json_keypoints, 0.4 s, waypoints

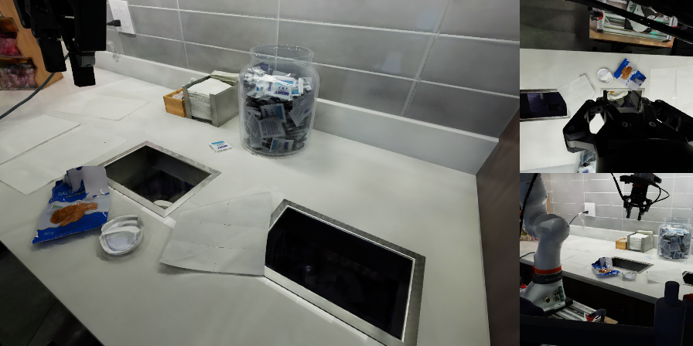R 368 -196 302, -16 10 -98, -6 99 11, 56. Camera 233 -577 399, 66 44 -61, 57 -82 2
{"arm": {"points": [387.5, -207.8, 419.8, 370.7, -233.5, 297.7, 366.2, -158.0, 306.2]}}

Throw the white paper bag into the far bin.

{"arm": {"points": [387.5, -289.8, 306.4, 364.3, -309.5, 185.9, 397.3, -254.3, 187.7]}}
